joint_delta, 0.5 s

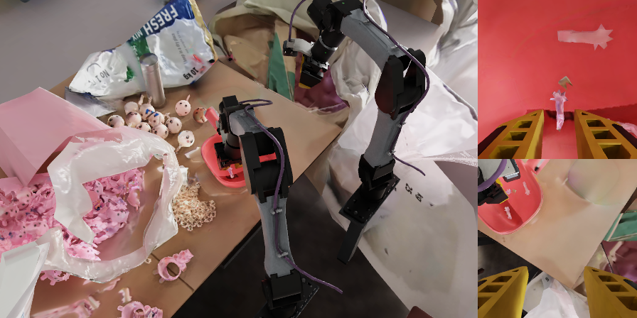R joints -23 93 94 -81 -22 -51, 317 -285 236, 30 28 -91, 51 -85 -9, 54. L joints -35 126 95 -53 -6 -1, 370 -26 35, 15 2 -99, -56 -82 -10, 26. Camera -165 580 1137, 39 -46 -80, -77 -64 0

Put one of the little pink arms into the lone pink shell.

R500503499502502502500 L505513472534508505499
